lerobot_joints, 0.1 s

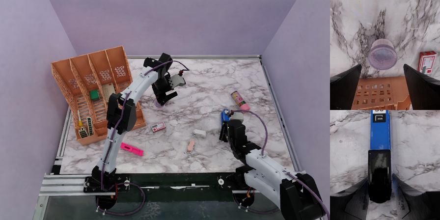R joints 19 54 11 1 19 16, 242 -272 22, 77 -9 -63, -11 -99 1, 37. L joints -30 135 129 -73 12 42, 410 57 81, 4 -28 -96, -95 -30 4, 77. Camera -146 58 961, 48 -2 -88, -2 -100 2
{"right_j1.pos": 18.6, "right_j2.pos": 53.7, "right_j3.pos": 10.9, "right_j4.pos": 1.5, "right_j5.pos": 18.7, "right_j6.pos": 15.7, "right_grip.pos": 43, "left_j1.pos": -30.5, "left_j2.pos": 135.3, "left_j3.pos": 129.4, "left_j4.pos": -73.2, "left_j5.pos": 12.5, "left_j6.pos": 41.9, "left_grip.pos": 89}

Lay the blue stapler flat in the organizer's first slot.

{"right_j1.pos": 18.9, "right_j2.pos": 50.8, "right_j3.pos": 13.9, "right_j4.pos": -4.3, "right_j5.pos": 19.0, "right_j6.pos": 15.9, "right_grip.pos": 0, "left_j1.pos": -28.4, "left_j2.pos": 128.8, "left_j3.pos": 128.5, "left_j4.pos": -78.0, "left_j5.pos": 17.2, "left_j6.pos": 45.0, "left_grip.pos": 83}
